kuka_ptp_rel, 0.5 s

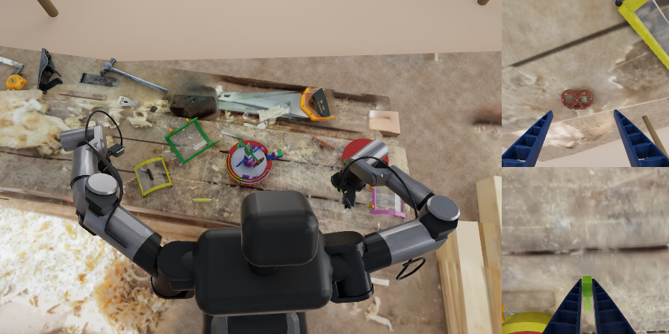R joints -36 -84 46 -110 96 -78 -42, 274 -344 29, -14 3 -99, 21 98 0, 12. L joints -77 72 -103 -43 -66 -76 -45, 333 562 58, -22 13 -97, -49 -87 0, 76. Camera -14 33 1271, 30 -2 -95, -5 -100 1

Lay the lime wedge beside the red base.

R: PTP_REL {A1 -4.19, A2 -2.99, A3 2.87, A4 -1.42, A5 -3.31, A6 0.25, A7 0.40}
R: GRIP(0.0)
L: GRIP(76.2)
